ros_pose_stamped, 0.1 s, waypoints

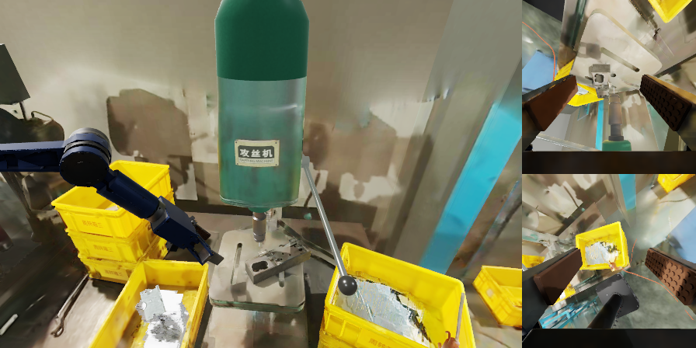R 245 -503 569, 55 2 -84, -52 -77 -36, 75. L 441 108 413, 28 -48 -83, 87 49 0, 75. Base. Camera 12 -2 866, 87 0 -50, 0 -100 0
right_pose: {position: {x: 0.2455, y: -0.5030, z: 0.5693}, orientation: {x: -0.904, y: 0.319, z: -0.265, w: 0.106}}
right_gripper: {position: 0.0752}
left_pose: {position: {x: 0.4412, y: 0.1082, z: 0.4130}, orientation: {x: 0.481, y: 0.827, z: -0.146, w: 0.252}}
left_gripper: {position: 0.0754}
base: {forward: 0.0000, left: 0.0000, turn_left: 0.000}

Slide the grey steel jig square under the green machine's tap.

right_pose: {position: {x: 0.2455, y: -0.5034, z: 0.5693}, orientation: {x: -0.904, y: 0.319, z: -0.265, w: 0.106}}
left_pose: {position: {x: 0.4419, y: 0.1091, z: 0.4135}, orientation: {x: 0.482, y: 0.826, z: -0.145, w: 0.254}}
base: {forward: 0.0047, left: -0.0014, turn_left: 0.000}
